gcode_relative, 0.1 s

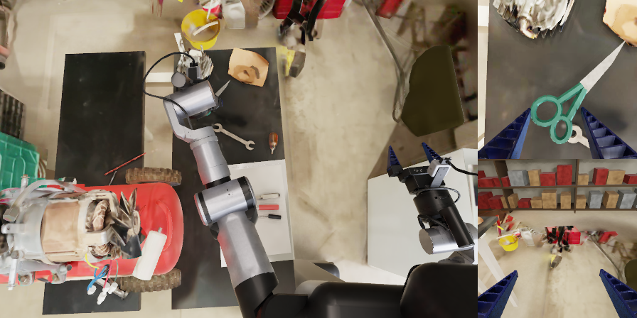R 442 -217 139, 96 15 -25, 15 -99 -2, 103. L 579 425 73, 40 0 -92, 14 -99 6, 66. Camera 195 291 1008, 21 1 -98, 4 -100 0

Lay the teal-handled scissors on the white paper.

T2 G91 G1 X2.3 Y-10.3 Z3.8 A-1.5 B0.0 C2.0 S25.3
